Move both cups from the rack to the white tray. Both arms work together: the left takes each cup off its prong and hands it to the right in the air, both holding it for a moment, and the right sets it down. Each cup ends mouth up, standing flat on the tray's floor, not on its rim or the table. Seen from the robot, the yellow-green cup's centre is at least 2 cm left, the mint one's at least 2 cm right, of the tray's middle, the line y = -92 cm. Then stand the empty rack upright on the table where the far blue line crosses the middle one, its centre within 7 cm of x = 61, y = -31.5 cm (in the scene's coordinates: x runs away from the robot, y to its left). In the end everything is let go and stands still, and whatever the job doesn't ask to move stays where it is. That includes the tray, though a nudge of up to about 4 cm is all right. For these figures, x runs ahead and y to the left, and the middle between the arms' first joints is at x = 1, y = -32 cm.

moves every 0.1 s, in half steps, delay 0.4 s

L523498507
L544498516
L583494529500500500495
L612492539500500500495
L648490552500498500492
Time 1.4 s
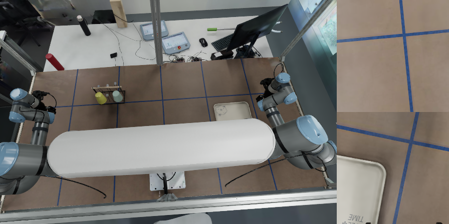C566 R681825414503600497596497526087 L272813388500600503600500498088

L674490560500498500492
L695492567498496500500
L706492570
L714494571
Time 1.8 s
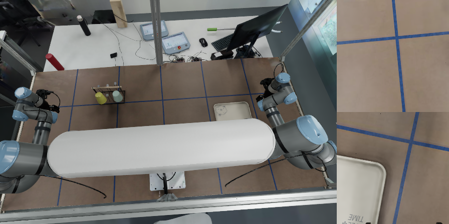C566 R681825414503600497596497526087 L281813391500600502600500498086

L718496572498496500500
L720498572
L720500572
L720502574498496500500
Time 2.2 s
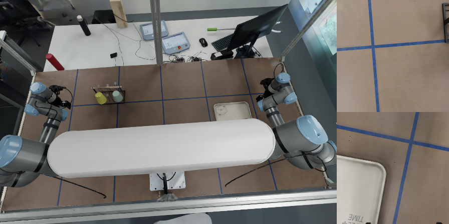C566 R681825414503600497596497526087 L302812398500600502600500499080

L720504574
L720506574498496500500
L720510572
L711514569498496500500
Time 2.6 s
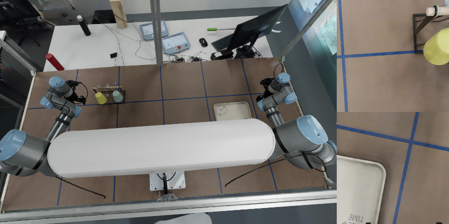C566 R681825414503600497596497526087 L328812407500600501600500500080

L701516566
L680516559
L660516552500496500500
L632514542
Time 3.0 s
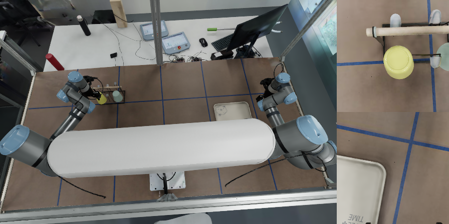C566 R681825414503600497596497526087 L355812416500600500600500502080

L606512535
L573508524
L546506514
L525504507
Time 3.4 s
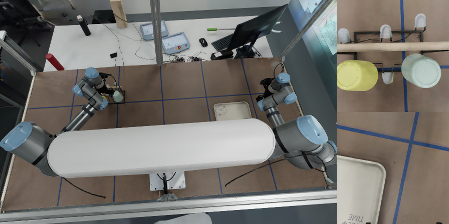C566 R681825414503600497596497526087 L377814424500600500600500503080

L514502504
L508502503
L504500501
hold
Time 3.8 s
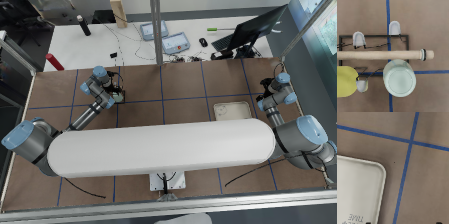C566 R681825414503600497596497526087 L387815427500600500600500504080

hold
hold
L500512516
L500524532
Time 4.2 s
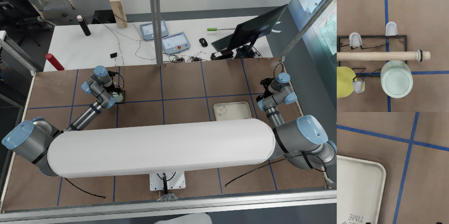C566 R681825414503600497596497526087 L388816427500600500600500504080

L500538546502500502500
L499546554
L498548548
L499548540
L498546530
L499546522
L500546514
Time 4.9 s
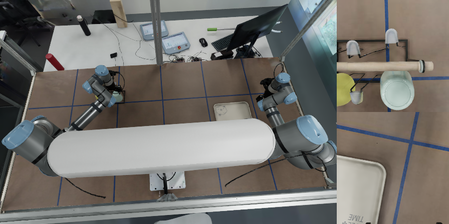C566 R681825414503600497596497526087 L388819432499600500600501504080

L501546510
L499548506
L499548504
L500548502
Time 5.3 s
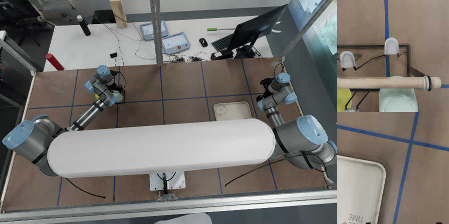C566 R681825414503600497596497526087 L387825436499600501600501504080

L498546500
L498536500500500502495
L496526499500500502495
L498516500500500502460
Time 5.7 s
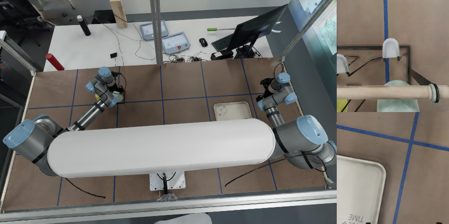C566 R681825414503600497596497526087 L387830437499600501600501504080

L498510500500500500460
L498506500500500500460
L500504500500500500460
L498504500500500500460
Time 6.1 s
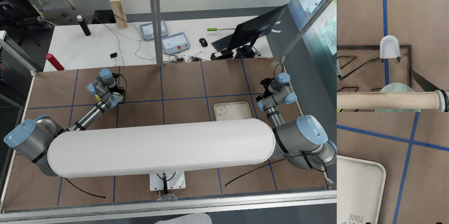C566 R681825414503600497596497526087 L387835437499600501600501504078

L498504500500500500460
L498502500500500500460
hold
hold
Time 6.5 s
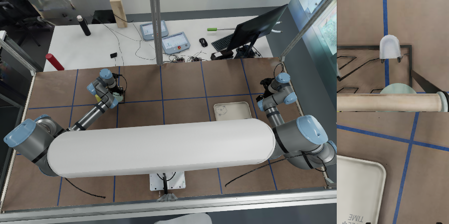C566 R681825414503600497596497526087 L387835437498600501600502504063

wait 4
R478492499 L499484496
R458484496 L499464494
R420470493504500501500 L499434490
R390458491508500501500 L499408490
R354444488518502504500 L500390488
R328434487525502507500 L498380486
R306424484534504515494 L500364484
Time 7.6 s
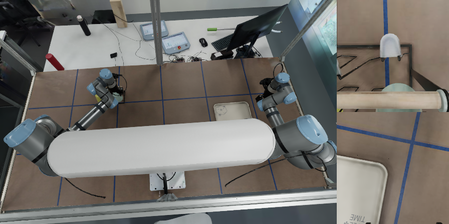C566 R679824414503600497597498526087 L387834436498600501600502504063

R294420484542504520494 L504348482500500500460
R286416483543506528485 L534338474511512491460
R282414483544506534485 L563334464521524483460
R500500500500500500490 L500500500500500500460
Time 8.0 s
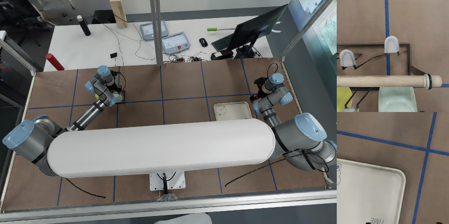C566 R663819413502600503597497525087 L387823435498600501600502504055

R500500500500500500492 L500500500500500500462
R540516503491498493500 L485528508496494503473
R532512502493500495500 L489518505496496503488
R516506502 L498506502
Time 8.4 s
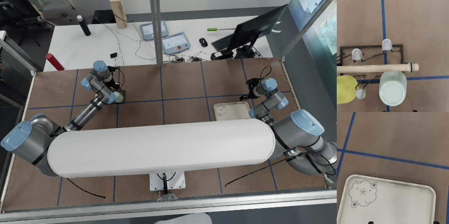C566 R639809412493598520597502523078 L390805432501600504600499500033

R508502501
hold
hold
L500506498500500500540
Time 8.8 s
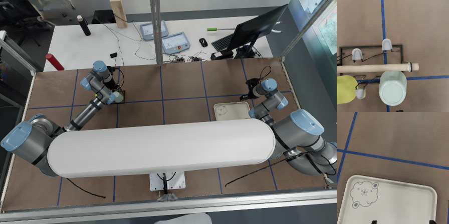C566 R641810412494598519597501523073 L389807432500600503600500502001

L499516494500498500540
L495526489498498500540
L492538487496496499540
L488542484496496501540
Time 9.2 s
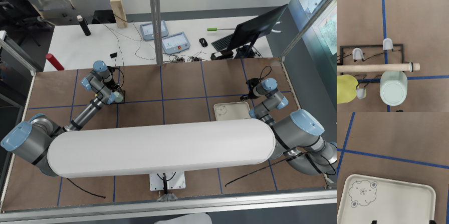C566 R641810412495598518597501523073 L389807432500600502600500502000

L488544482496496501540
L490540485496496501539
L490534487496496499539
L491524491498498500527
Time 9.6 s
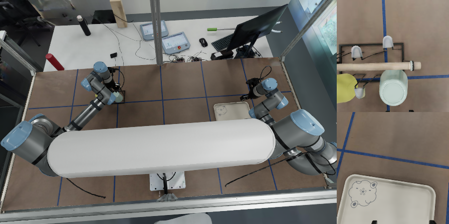C566 R641810412495598518597501523073 L389810431500600502600500503035

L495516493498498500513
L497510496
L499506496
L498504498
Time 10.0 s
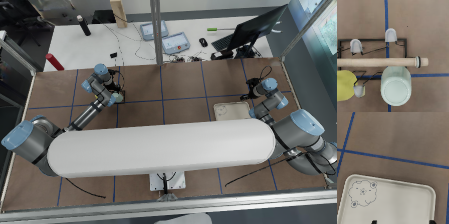C566 R641810412495598518597501523073 L388814430499600500600501504072

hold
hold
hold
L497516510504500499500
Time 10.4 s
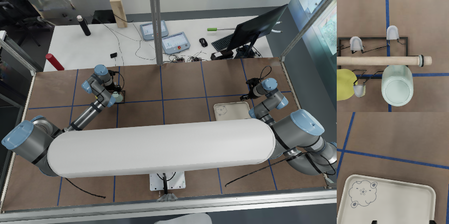C566 R641810412495598518597501523073 L387816429499600499600501505080

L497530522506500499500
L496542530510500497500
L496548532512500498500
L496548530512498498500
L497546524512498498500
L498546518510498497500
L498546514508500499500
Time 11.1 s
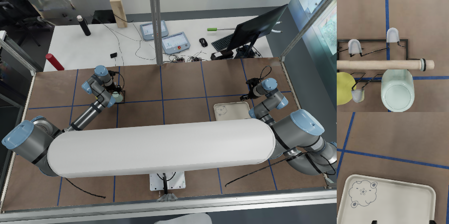C566 R641810412495598518597501523073 L387819431500600501600500505080

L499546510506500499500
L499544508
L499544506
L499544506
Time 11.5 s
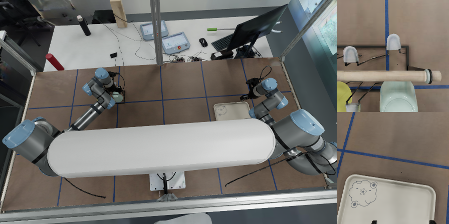C566 R641810412495598518597501523073 L387825434501600506600499505080

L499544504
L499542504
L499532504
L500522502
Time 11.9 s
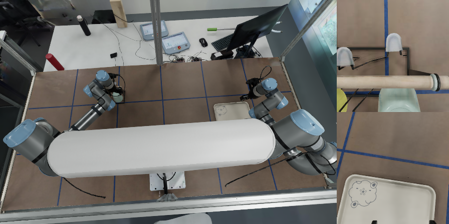C566 R641810412495598518597501523073 L387830435501600508600498505080

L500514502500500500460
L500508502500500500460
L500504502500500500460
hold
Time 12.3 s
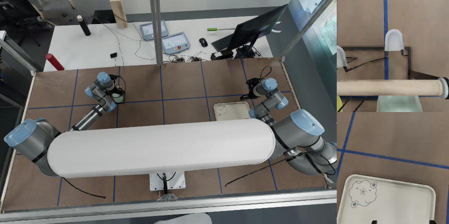C566 R641810412495598518597501523073 L387835436501600508600498505080

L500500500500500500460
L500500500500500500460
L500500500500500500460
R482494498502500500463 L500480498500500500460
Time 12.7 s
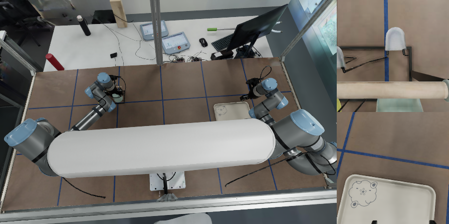C566 R641810412495598518597501523073 L387836436501600508600498505065

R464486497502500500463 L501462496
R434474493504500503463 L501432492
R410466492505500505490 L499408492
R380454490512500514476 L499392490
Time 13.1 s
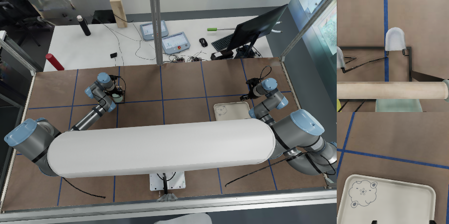C566 R641810412495598518597501523073 L387836436501600508600498505063

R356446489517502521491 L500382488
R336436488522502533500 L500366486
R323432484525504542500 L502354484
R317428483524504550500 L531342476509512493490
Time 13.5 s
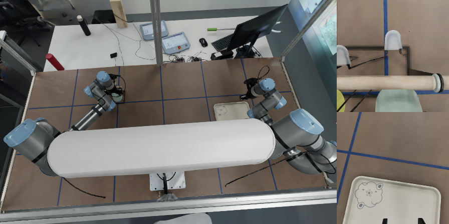C566 R635808411494598520597502523041 L387830435501600508600498505063

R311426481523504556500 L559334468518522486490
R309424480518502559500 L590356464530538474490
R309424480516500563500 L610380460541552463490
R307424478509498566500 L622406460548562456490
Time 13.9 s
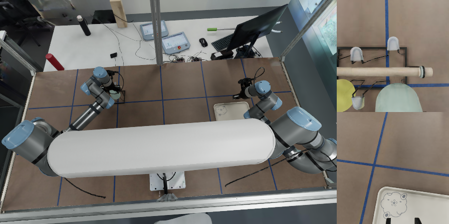C566 R617801410483594528597511523036 L387815433501600508600498505063

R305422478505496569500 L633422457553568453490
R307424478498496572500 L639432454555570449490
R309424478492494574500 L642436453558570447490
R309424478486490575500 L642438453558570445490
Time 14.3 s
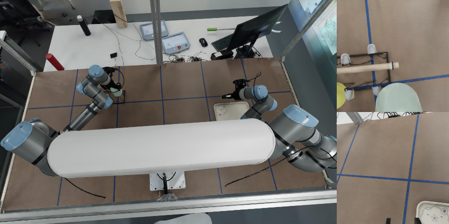C566 R594792408462585536592531523036 L396798429512598518599489491063

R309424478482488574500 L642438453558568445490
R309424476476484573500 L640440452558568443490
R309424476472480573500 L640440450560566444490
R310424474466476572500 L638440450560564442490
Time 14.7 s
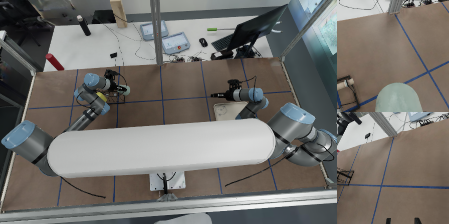C566 R570783406438570536579557525036 L413790424539587531588475459063

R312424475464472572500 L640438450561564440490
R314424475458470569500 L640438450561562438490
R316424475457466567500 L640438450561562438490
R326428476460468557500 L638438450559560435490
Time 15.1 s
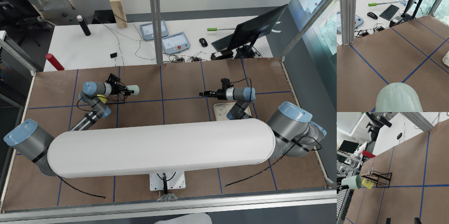C566 R547774404418550527556580523036 L430783419566566535566471430063

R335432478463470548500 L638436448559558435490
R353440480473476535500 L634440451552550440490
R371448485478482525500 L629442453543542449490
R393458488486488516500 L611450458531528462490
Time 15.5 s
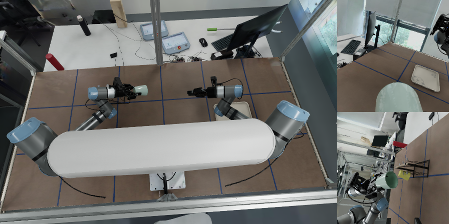C566 R525765401404526510527595514036 L447776414588538528538478410063

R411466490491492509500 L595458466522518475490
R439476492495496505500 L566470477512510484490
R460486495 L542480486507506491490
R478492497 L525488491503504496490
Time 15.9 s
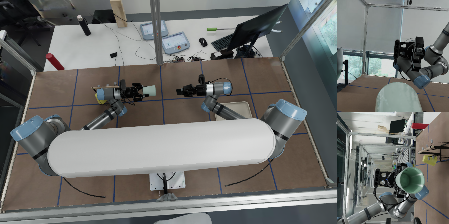C566 R507757399401510497510599503036 L463769408599510512513493401063

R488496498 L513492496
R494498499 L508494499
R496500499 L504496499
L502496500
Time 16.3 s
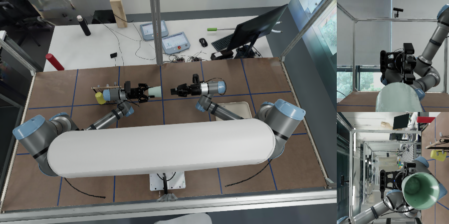C566 R499754398400507495507600501036 L472765405600502507507499400063

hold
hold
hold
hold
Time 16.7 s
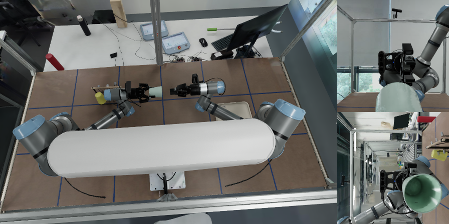C566 R498754398400507495507600501036 L473765404600501506506499400063

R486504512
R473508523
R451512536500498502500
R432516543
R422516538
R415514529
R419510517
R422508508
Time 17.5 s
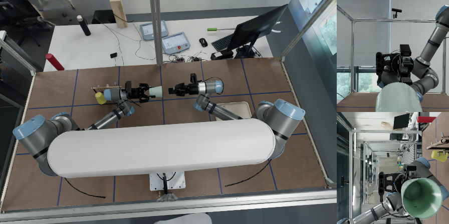C566 R495755400400507494507600501036 L474765404600501506506499400063

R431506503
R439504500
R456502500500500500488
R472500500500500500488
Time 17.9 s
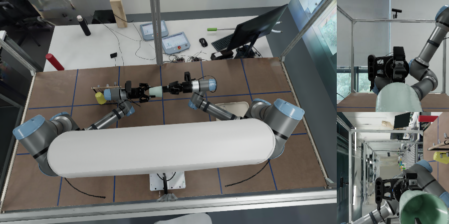C566 R485757404400506494506600500036 L473764404600501506506499400063

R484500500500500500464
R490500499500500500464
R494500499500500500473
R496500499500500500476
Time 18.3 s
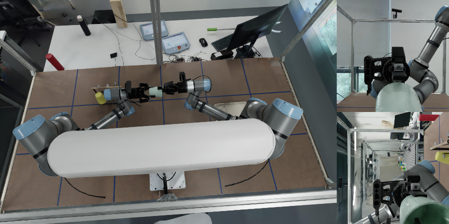C566 R478757404400506494506600500036 L473764404600501506506499400063

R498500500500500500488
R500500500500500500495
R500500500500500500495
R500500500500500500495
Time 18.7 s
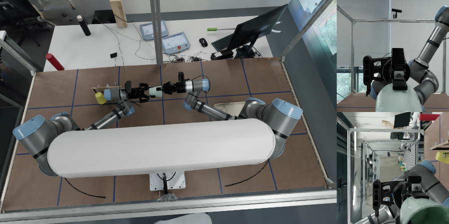C566 R476757404400506494506600500008 L473764404600501506506499400063

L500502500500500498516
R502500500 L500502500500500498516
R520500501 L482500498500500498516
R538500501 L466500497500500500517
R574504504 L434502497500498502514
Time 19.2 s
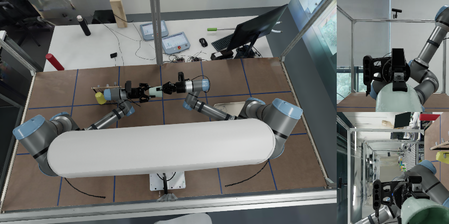C566 R476757404400506494506600501005 L473764404600501506506499400063

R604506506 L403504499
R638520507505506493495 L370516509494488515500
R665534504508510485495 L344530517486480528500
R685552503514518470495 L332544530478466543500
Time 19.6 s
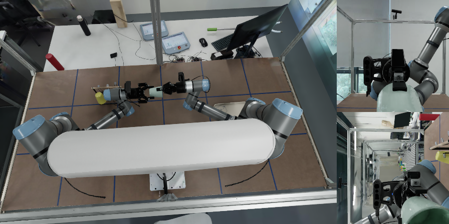C566 R477757404400506494506600500005 L472765404600501506506499400079

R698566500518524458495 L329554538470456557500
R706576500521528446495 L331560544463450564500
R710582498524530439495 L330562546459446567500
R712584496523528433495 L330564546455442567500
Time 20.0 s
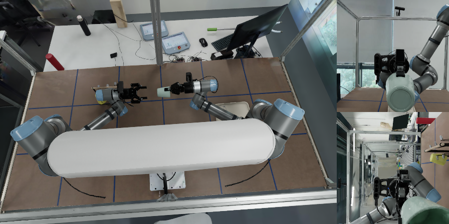C566 R491760405400509496509600502004 L458766405599506510510497401080

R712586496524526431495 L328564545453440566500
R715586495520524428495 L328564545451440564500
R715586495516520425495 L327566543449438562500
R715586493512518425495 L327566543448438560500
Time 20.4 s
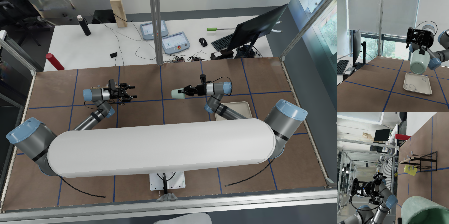C566 R515769405405529508529595508004 L438773410591533526531489406080

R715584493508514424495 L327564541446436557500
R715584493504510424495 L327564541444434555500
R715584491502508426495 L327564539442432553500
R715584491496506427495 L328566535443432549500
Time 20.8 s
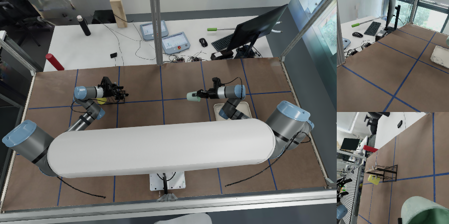C566 R540780405419554521557581511004 L418781417570562537557483420080

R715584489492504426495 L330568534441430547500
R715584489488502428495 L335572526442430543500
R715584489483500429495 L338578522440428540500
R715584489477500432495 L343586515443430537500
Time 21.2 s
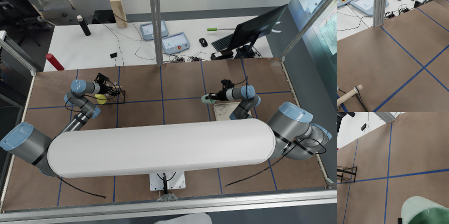C566 R566791405441576527580559510004 L398789422542584535580484443080

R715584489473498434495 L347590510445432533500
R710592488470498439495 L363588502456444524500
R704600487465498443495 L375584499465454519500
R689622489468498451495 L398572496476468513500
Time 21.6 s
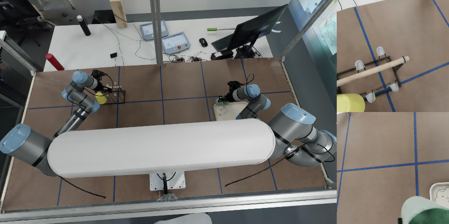C566 R591802404467591523594532507004 L378798426517596522596490472080

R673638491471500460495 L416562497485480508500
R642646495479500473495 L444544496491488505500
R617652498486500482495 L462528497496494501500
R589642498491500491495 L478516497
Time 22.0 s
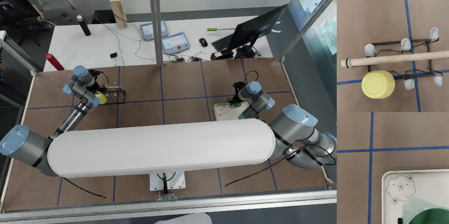C566 R616813403492599512600507506004 L361809427502600504600498498080

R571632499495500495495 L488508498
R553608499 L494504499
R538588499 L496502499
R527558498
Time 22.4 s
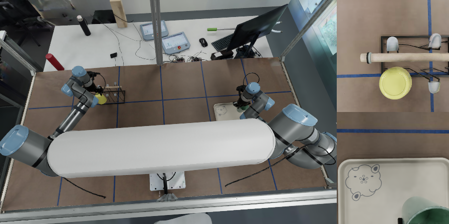C566 R634830403505600502600495506004 L353815426499600500600501504080

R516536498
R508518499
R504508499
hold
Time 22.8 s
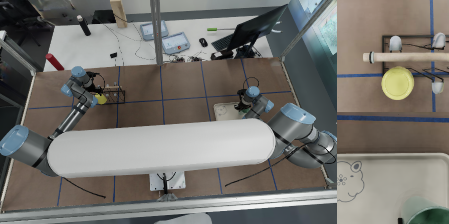C566 R641844403507600500600493506004 L352816426499600499600501504080

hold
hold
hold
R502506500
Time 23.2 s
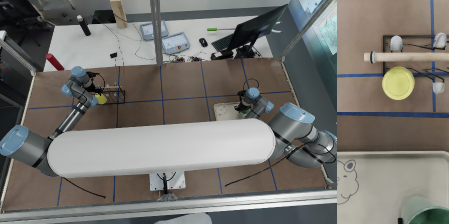C566 R642848403507600500600493506004 L352816426499600499600501505080

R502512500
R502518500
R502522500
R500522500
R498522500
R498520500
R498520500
